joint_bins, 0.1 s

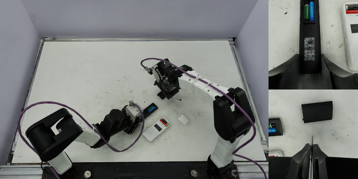R joints 29 105 76 -43 6 -10, 341 -139 67, 34 8 -94, 60 -79 15, 2. L joints -51 95 22 47 1 0, 238 17 19, 56 -70 -45, -78 -62 0, 40. Camera -153 26 947, 51 0 -86, -1 -100 0

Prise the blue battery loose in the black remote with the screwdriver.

133 138 143 111 128 125 0 128 128 128 128 128 128 56
